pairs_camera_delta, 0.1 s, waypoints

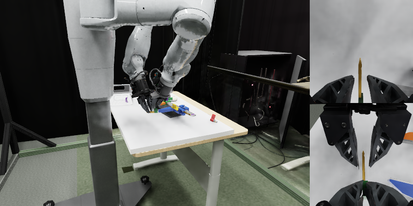R 5 20 986, -36 71 61, 71 -22 67, 6. L -25 37 1022, 35 94 -6, 70 -22 68, 16. Camera 422, 0 -95 -32

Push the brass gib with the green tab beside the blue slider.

R: position x=+0 y=+0 z=+1 rotation rx=-0.1 ry=-0.4 rz=-0.3 grip=-6 | L: position x=-5 y=-15 z=-1 rotation rx=-0.1 ry=-0.6 rz=+0.0 grip=+1
